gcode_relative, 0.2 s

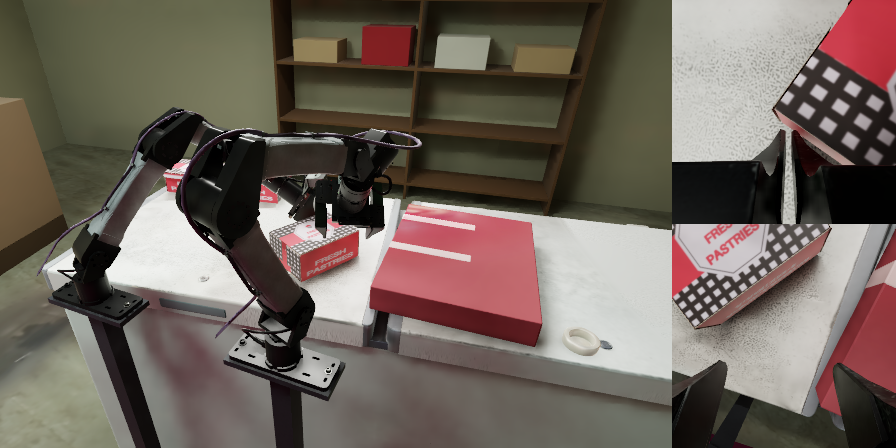R 260 -249 154, 58 33 -75, 44 -90 -6, 87. L 452 -100 40, 12 -84 -53, -99 -11 -4, 5. Camera -477 -523 603, 81 33 -48, 38 -93 1

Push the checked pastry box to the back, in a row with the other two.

T1 G91 G1 X-1.6 Y3.7 Z-18.3 A0.7 B-2.1 C3.4 S87.0
T2 G91 G1 X1.3 Y-24.7 Z0.4 A-0.2 B-0.1 C-4.3 S3.9
